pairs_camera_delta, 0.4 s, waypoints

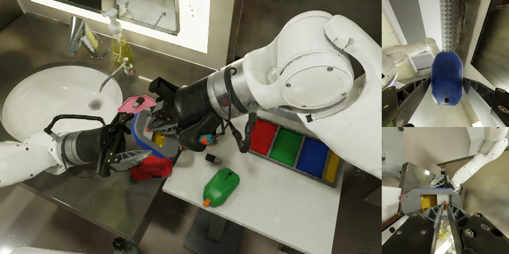R -69 -1 508, -75 28 60, -64 -51 -57, 4. L -80 17 541, 89 -15 -43, 14 -82 56, 62. Camera 705, 0 -57 -83

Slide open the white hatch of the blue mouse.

R: position x=+11 y=-3 z=-7 rotation rx=-0.8 ry=+0.4 rz=+0.1 grip=+15 | L: position x=+2 y=+1 z=-2 rotation rx=+0.3 ry=+0.4 rz=+0.3 grip=-41
